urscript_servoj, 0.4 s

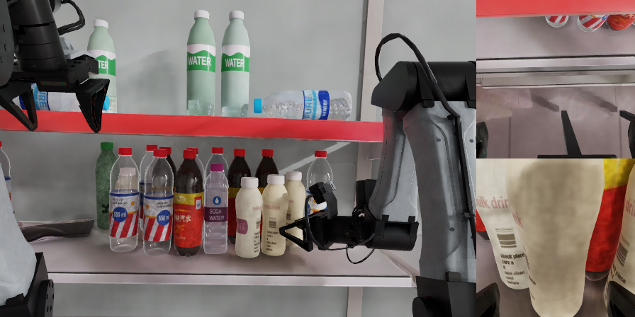R joints -6 114 34 61 -61 -14, 391 -122 75, 55 82 -16, 83 -56 -4, 77. L joints 22 64 91 -91 9 19, 197 280 300, 46 2 -89, 1 -100 -1, 98. Camera -252 -1 297, 99 1 -10, 2 -100 2
servoj([-0.1001, 1.9827, 0.5966, 1.0566, -1.0564, -0.2452]) # right
rq_move(56) # right
servoj([0.3810, 1.1233, 1.5902, -1.5896, 0.1577, 0.3377]) # left
rq_move(0) # left

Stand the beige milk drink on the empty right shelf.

servoj([0.0131, 2.0835, 0.6771, 1.2095, -0.9307, -0.1397]) # right
rq_move(58) # right
